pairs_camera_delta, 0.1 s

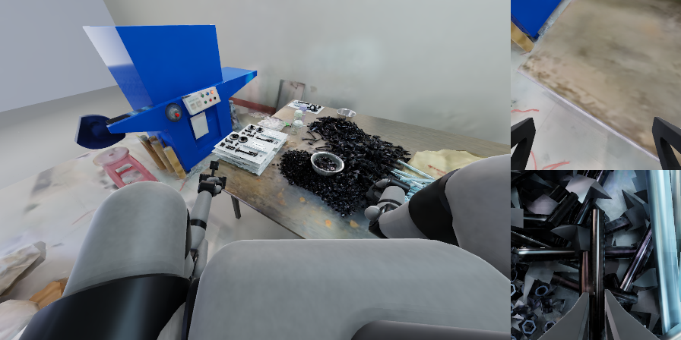R 627 149 750, 38 32 87, 70 52 -50, 11. L -234 55 815, -15 -8 99, 98 15 16, 89. Base. Camera 693, 0 -70 -72

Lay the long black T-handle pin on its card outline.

R: position x=-1 y=-1 z=+1 rotation rx=+0.1 ry=-0.2 rz=+0.1 grip=-11 | L: position x=+0 y=+0 z=+0 | base forward=+0 left=+0 turn_left=+0.0
